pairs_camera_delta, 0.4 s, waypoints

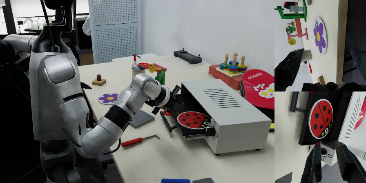R 128 52 778, 62 39 68, 52 -85 1, 21. L -221 23 1098, 90 30 32, -40 86 32, 81. Camera 510, 0 -91 -42

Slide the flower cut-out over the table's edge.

R: position x=+7 y=-23 z=-19 rotation rx=+10.2 ry=-1.5 rz=+5.4 grip=+28 | L: position x=+16 y=+17 z=+14 rotation rx=-1.4 ry=-3.1 rz=+7.2 grip=+1
